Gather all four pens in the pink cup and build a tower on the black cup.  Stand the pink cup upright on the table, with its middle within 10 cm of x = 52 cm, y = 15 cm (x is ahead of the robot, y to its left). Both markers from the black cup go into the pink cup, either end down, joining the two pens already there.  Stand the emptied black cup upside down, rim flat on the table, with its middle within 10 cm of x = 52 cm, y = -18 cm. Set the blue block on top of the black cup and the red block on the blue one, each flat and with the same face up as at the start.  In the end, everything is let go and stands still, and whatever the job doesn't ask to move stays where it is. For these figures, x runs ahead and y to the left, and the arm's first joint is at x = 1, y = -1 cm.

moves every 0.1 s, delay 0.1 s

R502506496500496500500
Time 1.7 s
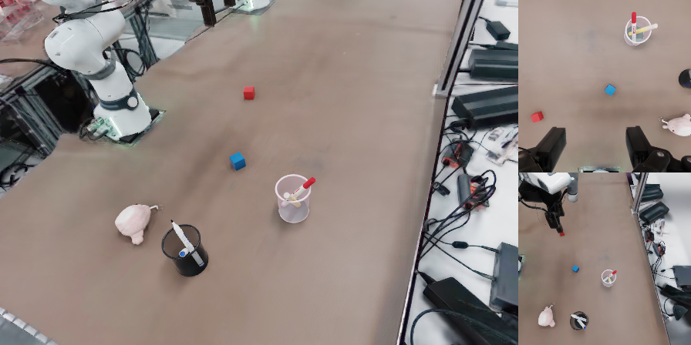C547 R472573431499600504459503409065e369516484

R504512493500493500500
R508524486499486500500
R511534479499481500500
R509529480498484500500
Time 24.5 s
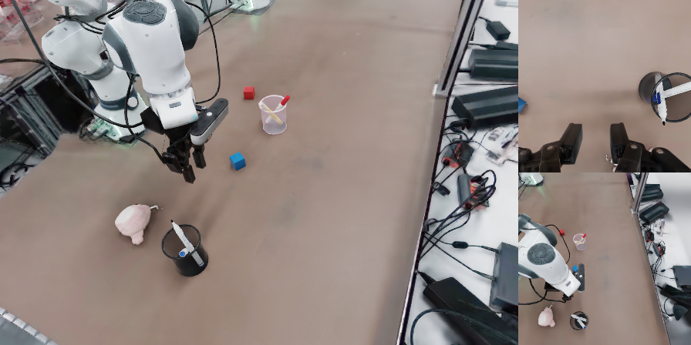C547 R446641384498600495460495408031e379519470

R493502472504515497500
R491502466504518497500
R494501475504513497500
R494502474504513497500
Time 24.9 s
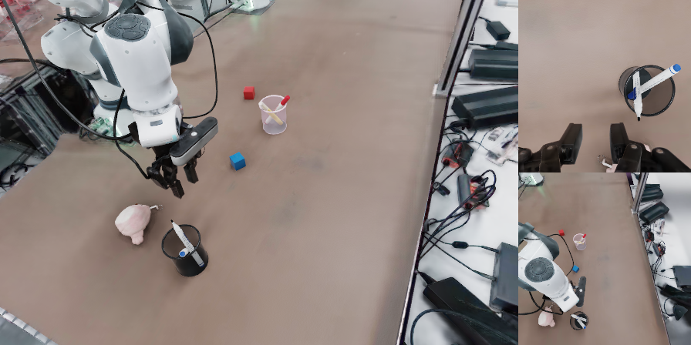C547 R441642374498600495447495415031e381521466

R496502477504513497500
R496501478504513497500
R497501479504511497500
R498501483504510496500
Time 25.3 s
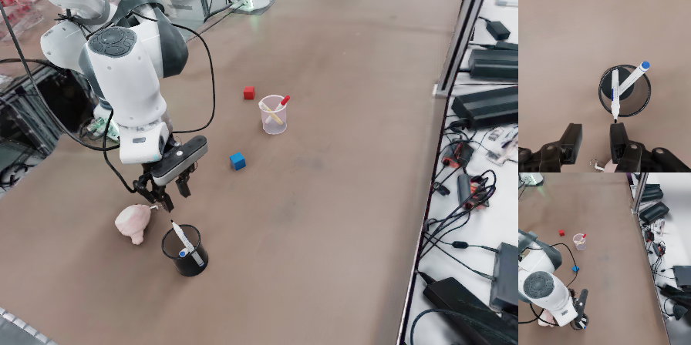C547 R438642365497600496438495422031e384523461

R501500490504507496500
R502500493504506496500
R503500495504505496500
R503499495504505496500
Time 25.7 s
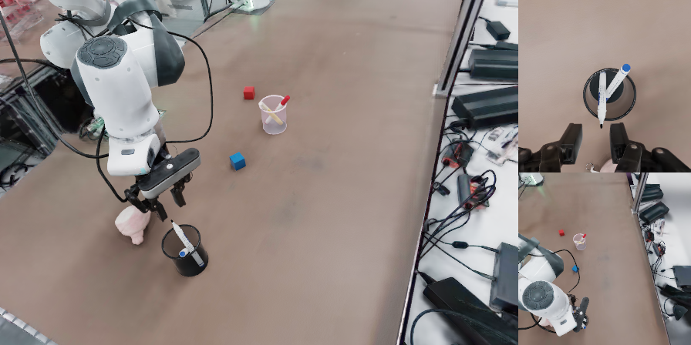C547 R436643360497600496432495426031e386525459

R502500495504505496500
R502500495504505496500
R502500495504505496500
R503500497504504496500
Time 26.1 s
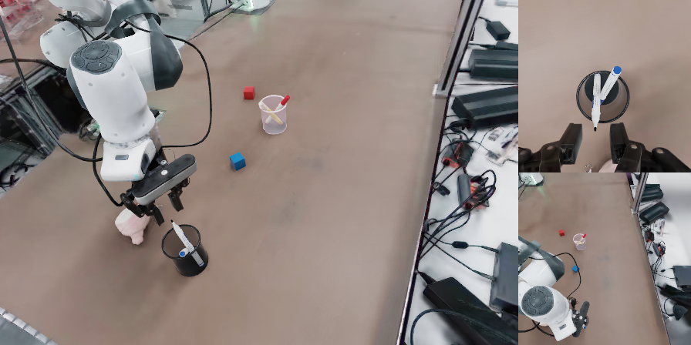C547 R435643358497600496430495429031e386525457

R505500499504503496500
R506499502504502496500
R506499504504502496500
R506499504504502496500
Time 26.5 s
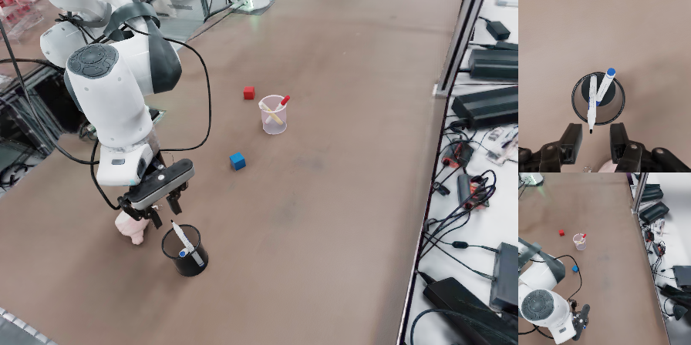C547 R434643356497600497428495430031e387526456

R506499505504502496500
R506499504503501496500
R506499504503501496500
R506499504503501496500
R506499504503501496500
R506499504503501496500
R506499504503501496500
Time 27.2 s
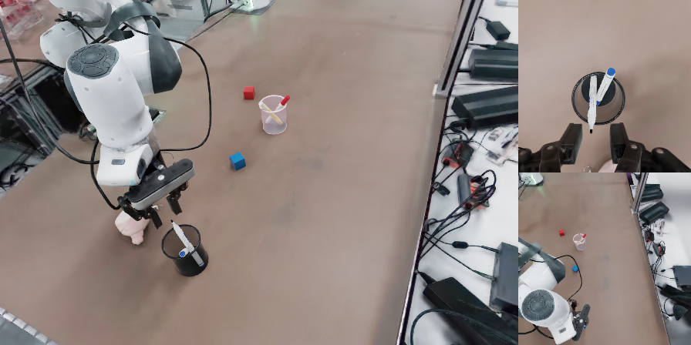C547 R434643356497600497428496431031e387526456

R505499504503501497500
R503500503503500498500
R502500502
R502501501
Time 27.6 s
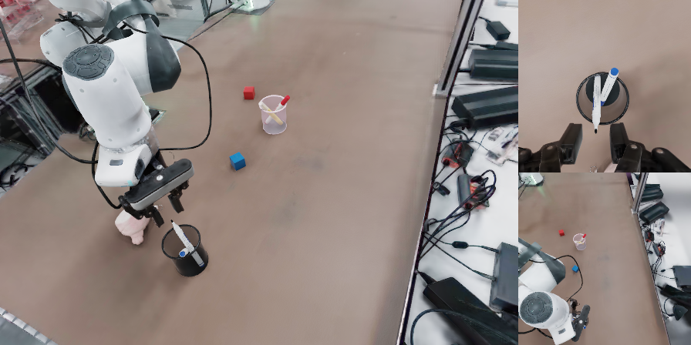C547 R435643357499600499426499433031e387526456

R502501501
R502501501
R502501501
R502500501
R502500501
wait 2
R499511504
R496521507500500499500
